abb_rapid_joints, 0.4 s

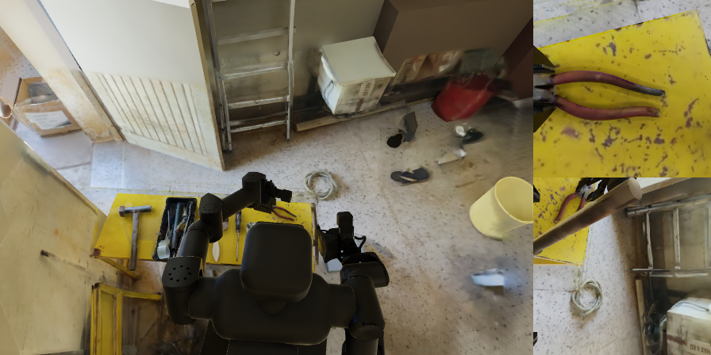R joints 28 -10 -11 -162 -19 81 1, 352 -227 242, 79 13 -60, 16 -99 0, 105. L joints -58 6 -89 -43 2 15 -57, 521 14 21, -2 -25 -97, -96 29 -6, 29. Camera -122 15 1332, 53 2 -85, 6 -100 1
T_ROB_R: MoveAbsJ [27.8,-9.6,-10.7,-161.6,-19.5,81.0,0.6], vmax, fine, tool0;
T_ROB_R: g_MoveTo 104.6;
T_ROB_L: MoveAbsJ [-57.7,6.4,-89.1,-43.2,1.7,15.4,-57.5], vmax, fine, tool0;
T_ROB_L: g_MoveTo 29.3;

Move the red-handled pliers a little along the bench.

T_ROB_L: MoveAbsJ [-58.2,8.1,-88.9,-47.5,1.8,18.0,-58.0], vmax, fine, tool0;
T_ROB_L: g_MoveTo 12.5;
